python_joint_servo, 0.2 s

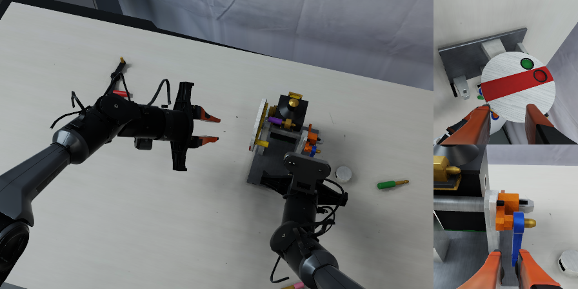R joints 37 109 -49 64 -35 -37, 422 -130 108, 86 -3 -51, -4 -100 0, 14. L joints -6 107 -72 -65 38 -54, 429 72 165, 42 -65 -63, 88 14 45, 29. Camera 68 -32 895, 41 10 -91, 25 -97 0
right.servo_j([0.645, 1.906, -0.853, 1.121, -0.618, -0.646])
right.gripper.move(0.014)
left.servo_j([-0.100, 1.870, -1.253, -1.139, 0.667, -0.942])
left.gripper.move(0.029)

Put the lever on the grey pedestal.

right.servo_j([0.644, 1.762, -0.794, 1.165, -0.582, -0.673])
right.gripper.move(0.012)
left.servo_j([-0.058, 1.908, -1.312, -1.021, 0.699, -0.830])
